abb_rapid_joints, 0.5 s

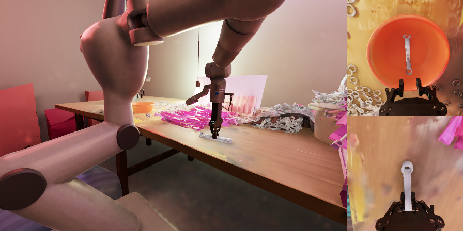R joints 97 79 -125 -124 3 33 60, 272 -295 24, 1 0 -100, 98 20 1, 13. L joints -108 69 121 -74 -10 -4 -78, 407 498 118, 0 0 -100, -100 7 0, 28. Camera -311 -681 244, 66 72 -20, 74 -67 0
T_ROB_R: MoveAbsJ [97.3,79.3,-125.5,-123.8,2.8,32.5,60.0], vmax, fine, tool0;
T_ROB_R: g_MoveTo 12.9;
T_ROB_L: MoveAbsJ [-107.9,68.9,120.7,-73.9,-9.6,-3.5,-78.1], vmax, fine, tool0;
T_ROB_L: g_MoveTo 27.9;

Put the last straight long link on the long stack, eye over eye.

T_ROB_R: MoveAbsJ [97.5,79.3,-125.3,-123.7,2.9,32.5,60.4], vmax, fine, tool0;
T_ROB_R: g_MoveTo 27.9;
T_ROB_L: g_MoveTo 28.3;
